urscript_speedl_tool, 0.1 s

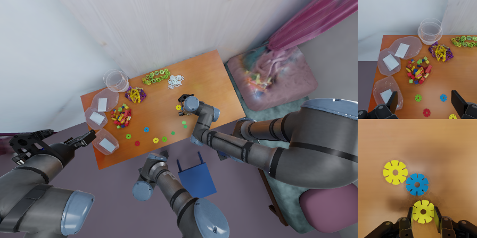R 59 865 133, 0 100 0, 94 0 35, 38. L -401 469 -21, -18 88 44, 93 1 35, 88. Camera 890, -1 100 10, 100 1 0

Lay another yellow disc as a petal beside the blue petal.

speedl(in_tool([0.001, 0.004, 0.000, 0.00, 0.00, 0.00]), a=5) # right
rq_move(183) # right
speedl(in_tool([0.000, 0.000, 0.000, 0.00, 0.00, 0.00]), a=5) # left
rq_move(0) # left
